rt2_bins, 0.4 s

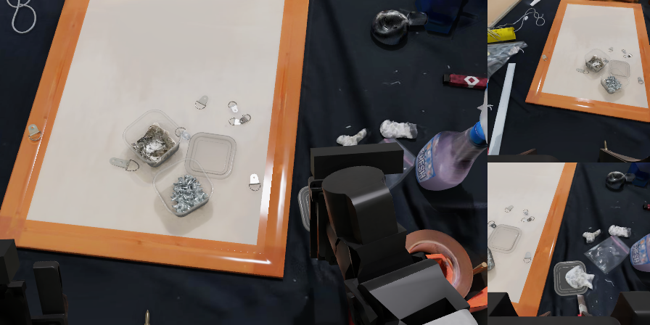R 448 -115 133, 71 1 -70, 3 -100 2, 36. L 339 236 226, 75 1 -66, 1 -100 -1, 74. Camera 217 13 836, 42 -2 -91, -4 -100 0

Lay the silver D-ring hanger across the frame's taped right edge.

0 151 151 109 128 130 129 136 128 128 128 128 128 128 0
